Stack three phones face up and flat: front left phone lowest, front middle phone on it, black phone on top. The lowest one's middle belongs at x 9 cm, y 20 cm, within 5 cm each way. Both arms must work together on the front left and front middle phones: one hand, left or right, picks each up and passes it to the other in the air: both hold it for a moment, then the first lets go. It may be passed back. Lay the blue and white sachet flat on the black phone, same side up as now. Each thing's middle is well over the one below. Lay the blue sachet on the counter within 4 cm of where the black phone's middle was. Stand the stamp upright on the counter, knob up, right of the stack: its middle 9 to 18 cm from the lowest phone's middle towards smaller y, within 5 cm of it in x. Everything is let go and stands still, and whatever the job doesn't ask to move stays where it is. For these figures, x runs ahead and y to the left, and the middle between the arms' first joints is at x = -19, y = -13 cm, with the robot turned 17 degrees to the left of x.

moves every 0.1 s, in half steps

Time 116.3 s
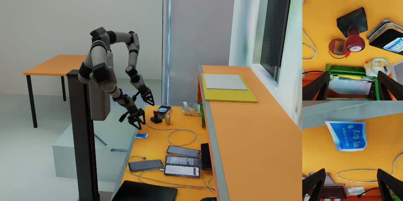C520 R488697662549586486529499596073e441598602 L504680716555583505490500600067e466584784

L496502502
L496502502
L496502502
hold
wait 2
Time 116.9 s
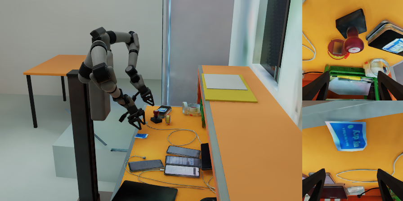C520 R488697662549586486529499596073e441598602 L503681716555584506490500599067e466584784

hold
hold
hold
hold
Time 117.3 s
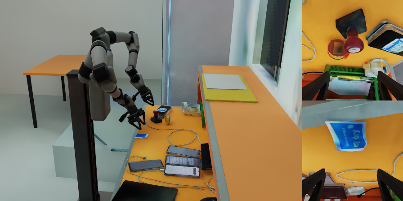C520 R488697662549586486529499596073e441598602 L503681716555584506490500599067e466584784

hold
hold
hold
hold
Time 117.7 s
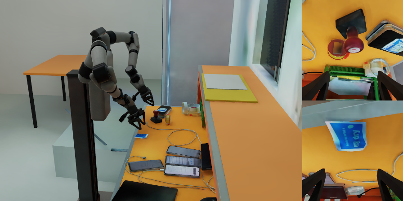C520 R488697662549586486529499596073e441598602 L503681716555584506490500599067e466584784

hold
hold
hold
hold
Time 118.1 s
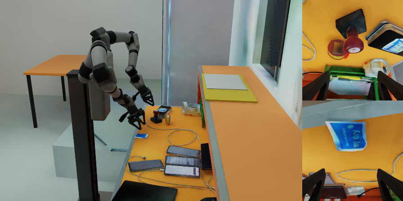C520 R488697662549586486529499596073e441598602 L503681716555584506490500599067e466584784

done
